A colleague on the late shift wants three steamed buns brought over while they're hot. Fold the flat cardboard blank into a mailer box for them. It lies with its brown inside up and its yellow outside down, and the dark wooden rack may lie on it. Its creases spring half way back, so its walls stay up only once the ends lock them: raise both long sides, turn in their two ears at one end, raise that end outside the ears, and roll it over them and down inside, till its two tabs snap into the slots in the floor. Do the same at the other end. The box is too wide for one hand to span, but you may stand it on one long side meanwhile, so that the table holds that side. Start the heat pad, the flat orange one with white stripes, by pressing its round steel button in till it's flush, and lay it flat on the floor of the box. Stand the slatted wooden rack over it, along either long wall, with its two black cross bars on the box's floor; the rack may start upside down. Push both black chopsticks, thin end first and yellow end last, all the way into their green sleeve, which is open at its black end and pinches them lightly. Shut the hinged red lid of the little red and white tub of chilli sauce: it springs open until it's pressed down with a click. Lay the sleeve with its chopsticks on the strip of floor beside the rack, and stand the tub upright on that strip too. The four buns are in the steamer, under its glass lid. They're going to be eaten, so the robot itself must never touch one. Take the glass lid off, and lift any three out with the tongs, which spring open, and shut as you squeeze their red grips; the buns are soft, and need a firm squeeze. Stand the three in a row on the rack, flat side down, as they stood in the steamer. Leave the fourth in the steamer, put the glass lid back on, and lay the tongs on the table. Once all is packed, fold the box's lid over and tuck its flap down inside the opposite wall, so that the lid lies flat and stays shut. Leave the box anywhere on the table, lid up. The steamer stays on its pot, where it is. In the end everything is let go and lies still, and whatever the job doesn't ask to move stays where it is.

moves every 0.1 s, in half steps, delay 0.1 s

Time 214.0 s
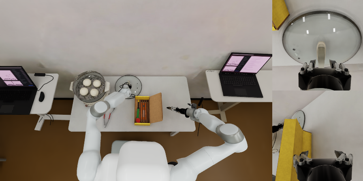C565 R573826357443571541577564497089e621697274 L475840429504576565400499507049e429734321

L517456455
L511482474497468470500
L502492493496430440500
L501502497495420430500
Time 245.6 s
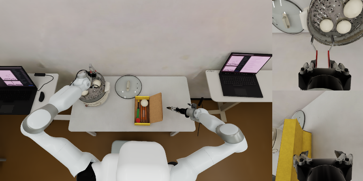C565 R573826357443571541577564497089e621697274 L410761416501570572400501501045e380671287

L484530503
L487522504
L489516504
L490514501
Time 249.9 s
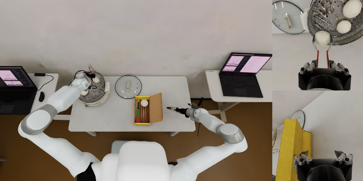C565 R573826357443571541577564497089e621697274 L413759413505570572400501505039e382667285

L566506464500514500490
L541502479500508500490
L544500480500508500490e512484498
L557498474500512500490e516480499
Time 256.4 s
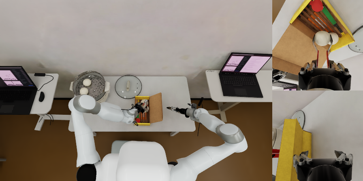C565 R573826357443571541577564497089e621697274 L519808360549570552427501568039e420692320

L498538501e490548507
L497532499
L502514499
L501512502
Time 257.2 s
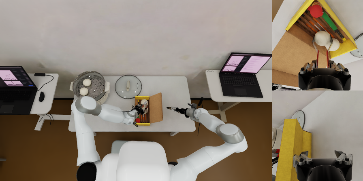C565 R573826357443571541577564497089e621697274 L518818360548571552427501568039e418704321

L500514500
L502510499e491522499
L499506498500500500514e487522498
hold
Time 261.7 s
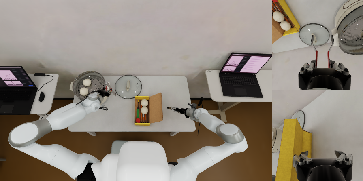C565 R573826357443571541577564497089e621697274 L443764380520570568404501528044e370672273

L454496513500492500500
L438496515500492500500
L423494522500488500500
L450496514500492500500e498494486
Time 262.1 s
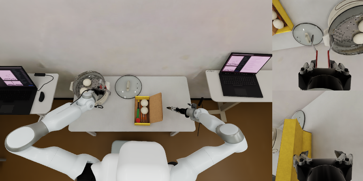C565 R573826357443571541577564497089e621697274 L432763383516570569402500522044e367674268

L454494513500492500500e500492485
L438496515500490500500
L423494520501488497500
L449498512499492498500
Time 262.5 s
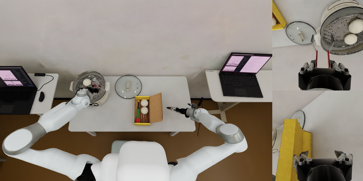C565 R573826357443571541577564497089e621697274 L421762386512570570401500516044e366674265

L452496513500492500500e499494492
L440496515500492500500e499494490
L423494520500488500500
L449496512500492500500
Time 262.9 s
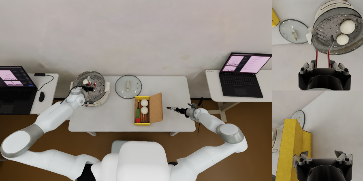C565 R573826357443571541577564497089e621697274 L410761389508570571401500511044e365675263

L452496513500492500500
L438496515499492498500
L422494518500488500500
L447496512500492500500
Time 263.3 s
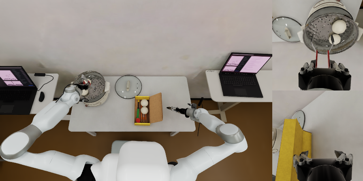C565 R573826357443571541577564497089e621697274 L398761391504570571400501505044e363676261

L452500513502496499500
L440502515502496499500
L429504514500494500500e503494501
L449502510e508488504
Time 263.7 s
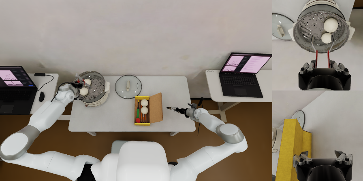C565 R573826357443571541577564497089e621697274 L388761394502570572400501502044e362677260

L464512507
L477522505
L480530502
L484526501
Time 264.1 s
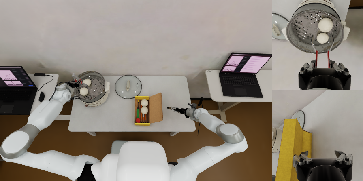C565 R573826357443571541577564497089e621697274 L382763396501570572400500501044e363677261

L485520500
L488516502
L488516502
L490516501
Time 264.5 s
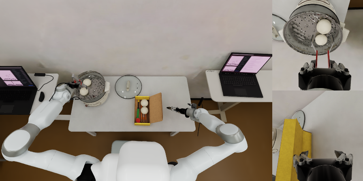C565 R573826357443571541577564497089e621697274 L380767396501570572400500501044e363678263

L490514501
L492510501
L494504500
L496502499
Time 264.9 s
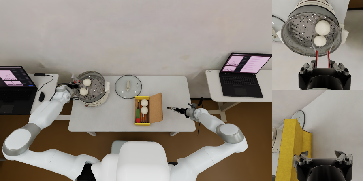C565 R573826357443571541577564497089e621697274 L378769397501570572400500501044e363679264

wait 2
L493526498499498498500
L489548497
L492542494
L496532499
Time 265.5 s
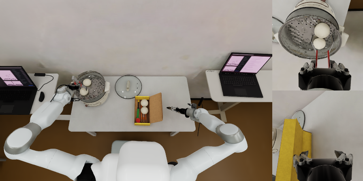C565 R573826357443571541577564497089e621697274 L377775396501570571400501500044e363681265

L499530503
L499534498
L503518501
L503514501e506496513
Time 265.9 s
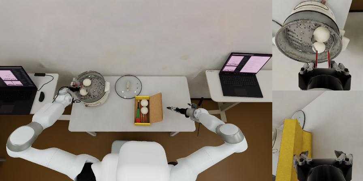C565 R573826357443571541577564497089e621697274 L376781396501570571400501500044e363683267

L501514502
L497518499
L497518499
L500516500
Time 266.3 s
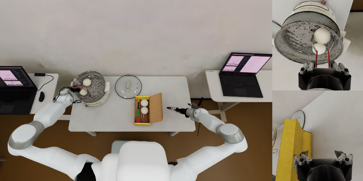C565 R573826357443571541577564497089e621697274 L377784396501570572400501500044e363683269

L502514499
L503512501
L501506502500500500490
hold
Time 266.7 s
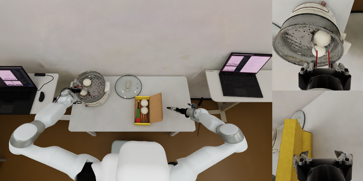C565 R573826357443571541577564497089e621697274 L376787396501570571400501500043e364684270

L501496504500500500474
L503498501500500500476
L503498501500500500477
L503500501500500500477
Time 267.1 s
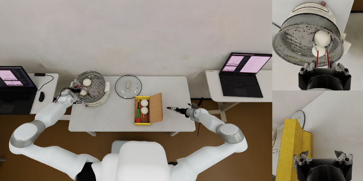C565 R573826357443571541577564497089e621697274 L377787396501570571400501500039e364683270

L502500499500500500477
L500498500
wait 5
L500456500
L500410500
L502380506
L504386501
L538414486502502499490e513452469
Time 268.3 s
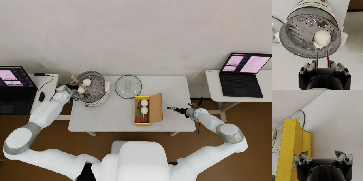C565 R573826357443571541577564497089e621697274 L377769396501571571400501500039e364678264

L570434476502506499490e517452474
L582476466498512501490
L573498471498512501490
L568508470498512501490
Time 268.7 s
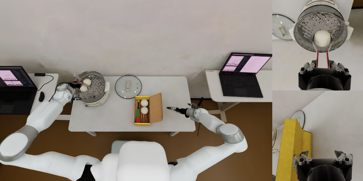C565 R573826357443571541577564497089e621697274 L389758392504570571400501505039e365671259

L543502482500508500490
L543502484500508500490
L556504478500508500490
L573504473500512500490
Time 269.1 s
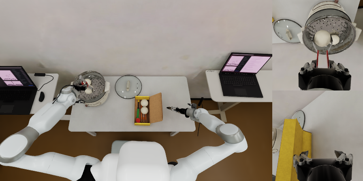C565 R573826357443571541577564497089e621697274 L400759387508571570401501510039e366670258

L550500484502508499490
L546500486502508499490e511484503
L559500479500510500490e514480504
L571504471498512501490
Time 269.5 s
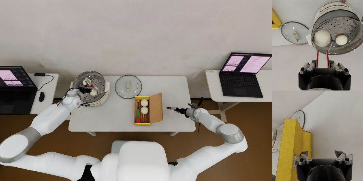C565 R573826357443571541577564497089e621697274 L411760383513570570401501517039e367668258

L545502482500508500490
L545502482500508500490
L558504478500510500490
L575504472500512500490
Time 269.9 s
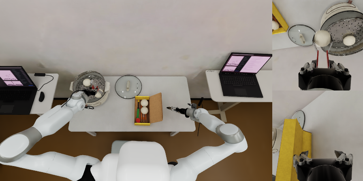C565 R573826357443571541577564497089e621697274 L421760379517570569403501523039e368666259

L547504483500508500490
L547504483500508500490
L558504478500510500490
L574506470500514500490
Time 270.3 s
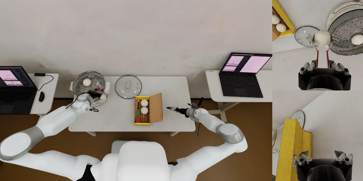C565 R573826357443571541577564497089e621697274 L432760375521570568404501529039e370664261

L545504482500508500490e517484514
L545504482499508498490e519482515
L558504478500510500490
L572508469498512501490
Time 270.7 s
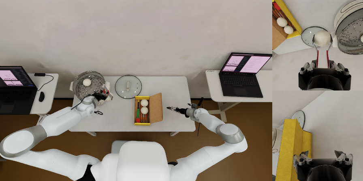C565 R573826357443571541577564497089e621697274 L443761370525570567406501535039e373661264

L546504481500508500490
L545504482500508500490
L558504478500510500490
L573504471499512498490
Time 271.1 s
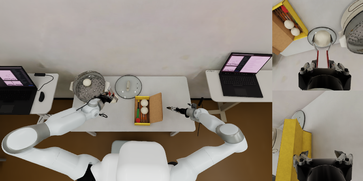C565 R573826357443571541577564497089e621697274 L454761366529570565409501540039e377659267

L545504482500508500490
L545504482500508500490e525486519
L560504479500510500490
L573506471498514501490
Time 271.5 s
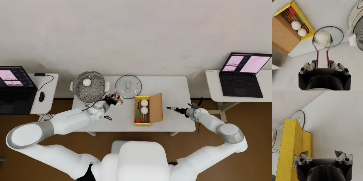C565 R573826357443571541577564497089e621697274 L465762362534570563411501546039e381657272

L545504482498508501490
L543504482500506500490
L558504478502510499490
L572506469500514500490
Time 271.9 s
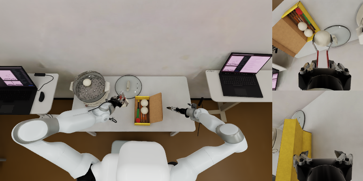C565 R573826357443571541577564497089e621697274 L475763358537570561414501551039e387655277

L545504482498508501490
L545508482499508498490
L558512478499510498490
L570516469500512500490e556488537
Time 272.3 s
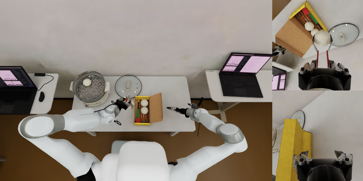C565 R573826357443571541577564497089e621697274 L486764353541570558418501557039e393654282

L543508482500508500490e540488521
L535526485498508501490
L543542484500508500490
L550552480500512500490
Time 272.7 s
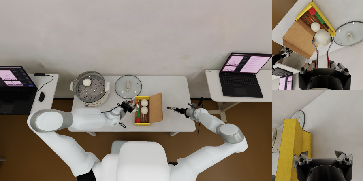C565 R573826357443571541577564497089e621697274 L496768349545570556422501562039e401654288

L532530488500508500490
L525534492500504500490
L535548491
L539564484498506501490
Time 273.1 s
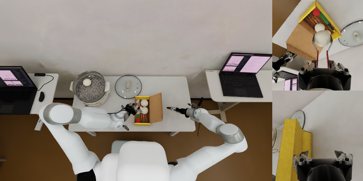C565 R573826357443571541577564497089e621697274 L503776346547570554425500566039e409658297

L527538492
L523538495
L534550494
L537558484e531566551
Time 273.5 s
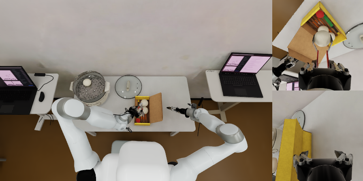C565 R573826357443571541577564497089e621697274 L508786344548570553426500567039e416664306

L525536492e503556535
L521530493
L522530497
L521530493e503548524
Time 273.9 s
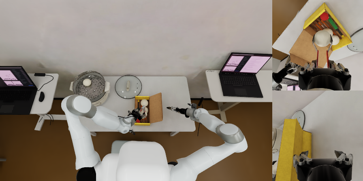C565 R573826357443571541577564497089e621697274 L513794342548570552426501567039e420674313

L518522496e490550520
L514518498
L512514498
L512512498e491534511
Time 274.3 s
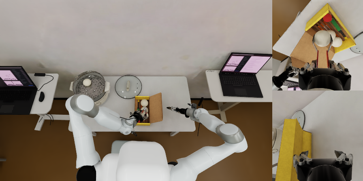C565 R573826357443571541577564497089e621697274 L516799340548570552426501568039e421682317

L512512498e483540512
L510512499
L511512501
L507506502
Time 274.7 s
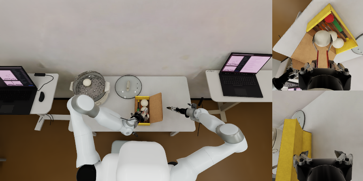C565 R573826357443571541577564497089e621697274 L518801340548570552426501568039e420687318

L505502503e484522503
L503498503e482520502
hold
hold
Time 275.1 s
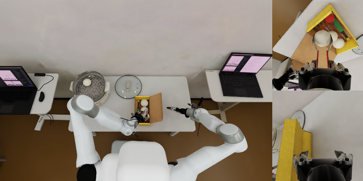C565 R573826357443571541577564497089e621697274 L518802340548570552426501568039e419691319

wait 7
L499530496
L498554494
L493564490
L494550495e496552508
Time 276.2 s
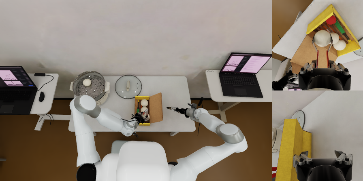C565 R573826357443571541577564497089e621697274 L519808339549570552426501568039e420695320

L497540499e487550506
L498532501
L500516500
L500514500
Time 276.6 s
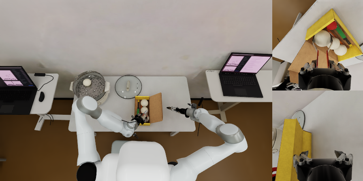C565 R573826357443571541577564497089e621697274 L518815339549570552426501568039e420704322

L499516498e485528498
L497518499e480534498
L498516501
L500514500
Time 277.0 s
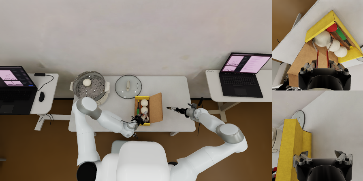C565 R573826357443571541577564497089e621697274 L518818339549570552426501568039e418709322

L500516500
L499512498e489522497
L499506498500502500514e482520495
hold
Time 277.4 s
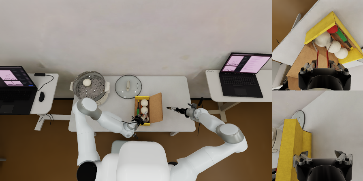C565 R573826357443571541577564497089e621697274 L518821339549570552427501568040e417712322

hold
L501500497500500500491
L501500497500500500488
L499500498500500500491
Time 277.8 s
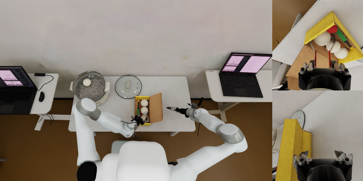C565 R573826357443571541577564497089e621697274 L518821339549570552427501568048e416713321

hold
hold
hold
L500456500
L500410500
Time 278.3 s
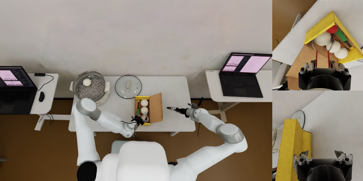C565 R573826357443571541577564497089e621697274 L518820339549570552427501568044e415711321

L505382503
L502386499
L473430500508498498500
L442470502514494498500e474464483
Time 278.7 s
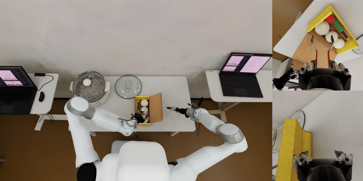C565 R573826357443571541577564497089e621697274 L517799339549569553426500568044e409698318

L420502494511492501500e476474484
L446498496509496501500
L444500497508494499500
L435496500511492496500
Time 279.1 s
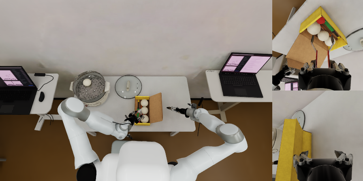C565 R573826357443571541577564497089e621697274 L506797339548563561423496564044e404694315

L422502497510490497500
L446502496506494498500
L444500497505492496500
L434494502506490494500
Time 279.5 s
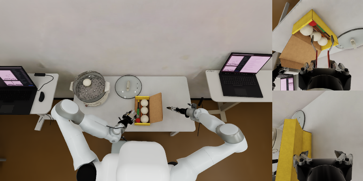C565 R573826357443571541577564497089e621697274 L494796339546557568420494560044e396695311

L420502500505490494500
L448500500503494495500e439518460
L447502498500490494500e429524449
L437496499498488488500
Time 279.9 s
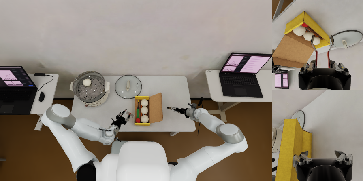C565 R573826357443571541577564497089e621697274 L481795340544552573416495554044e384697303

L425502496496488489500
L448498500499492492500
L448498500497490490500e435518422
L435496501493486485500e421522391
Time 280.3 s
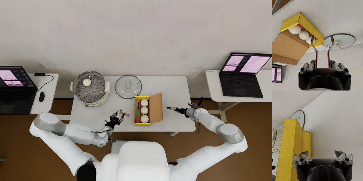C565 R573826357443571541577564497089e621697274 L469794340543550575413503548044e371699290

L424498505491482484500
L455498504495490491500
L453498504493488490500
L436496503488484483500e452530368
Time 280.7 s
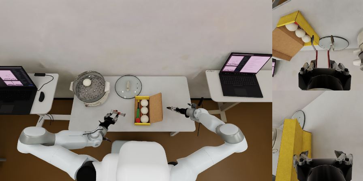C565 R573826357443571541577564497089e621697274 L458793340541550576409514540044e359702270

L435496506491484484500e455548357
L435496508488482483500
L429496508484478482500
L442494508488482487500e511426503
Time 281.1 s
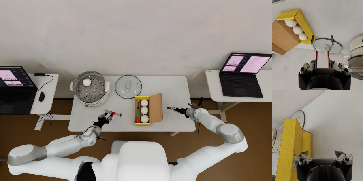C565 R573826357443571541577564497089e621697274 L446793341539552576408529527044e353704249

L440496509488484489500
L434500504481482481500
L445498507489488491500
L475498506483468466500e492510467
